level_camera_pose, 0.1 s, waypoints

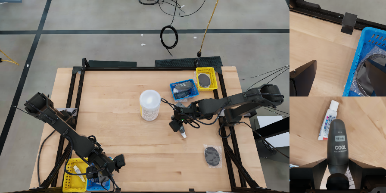R 168 924 270, -38 92 10, -72 -23 -66, 43. L -161 909 3, 27 87 -41, -93 13 -33, 61. Camera 1011, 0 91 41, 100 0 0
R542731318462592510428477434043 L460727251527587459407513467061

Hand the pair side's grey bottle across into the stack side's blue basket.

R534726311431571511460474412000 L472726259562567459428528436061
